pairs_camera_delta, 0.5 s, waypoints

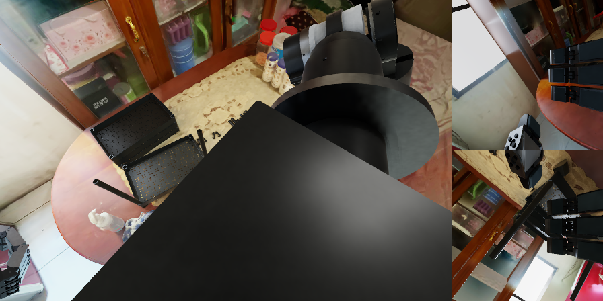R -26 69 779, -41 -80 43, 91 -36 21, 37, tips -111 -65 131, -107 -109 131, -81 -126 130, -58 -144 123. L -621 264 553, -66 -56 51, 74 -59 31, 48, tips -111 63 133, -113 118 134, -88 137 135, -64 155 127. Base. Head -52 62. Camera 875, 0 -46 -89

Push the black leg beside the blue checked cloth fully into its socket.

R: position x=+0 y=+0 z=+0 grip=-1 thumb thumb_x=+0 thumb_y=+0 thumb_z=+0 index index_x=+1 index_y=+1 index_z=+0 middle middle_x=+0 middle_y=+1 middle_z=+0 ring ring_x=+0 ring_y=+0 ring_z=+0 | L: position x=+156 y=-64 z=+33 rotation rx=+6.4 ry=+13.9 rz=+30.4 grip=-1 thumb thumb_x=+0 thumb_y=+0 thumb_z=+0 index index_x=+0 index_y=+0 index_z=+0 middle middle_x=+0 middle_y=+0 middle_z=+0 ring ring_x=+0 ring_y=+0 ring_z=+0 | base forward=+0 left=+0 turn_left=+0.0 | head pan=+0.1 tilt=-0.1
